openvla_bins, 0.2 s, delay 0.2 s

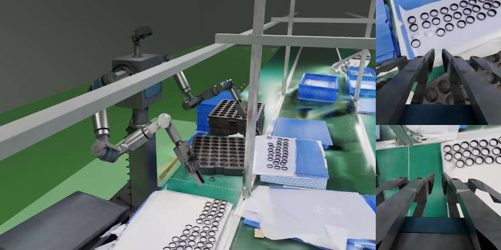R 64 280 1629, 49 86 13, -43 36 -83, 17. L 436 44 2125, 48 88 0, -59 32 -74, 17. Camera 909, 0 -94 -34

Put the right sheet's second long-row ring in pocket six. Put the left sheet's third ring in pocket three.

137 143 119 126 129 129 51 142 140 123 127 127 129 51
